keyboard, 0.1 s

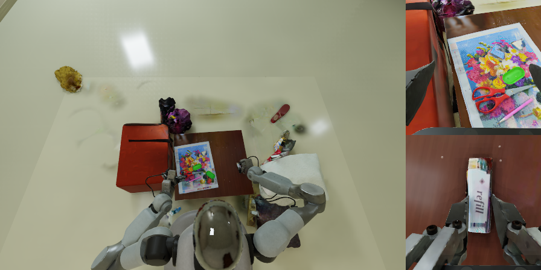R 307 1431 422, -12 91 41, 96 0 28, 23. L -169 1202 344, 11 59 80, 99 0 -14, 92. Camera 1445, 1 90 44, 100 -1 0

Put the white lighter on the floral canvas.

R> a1 r11 x23
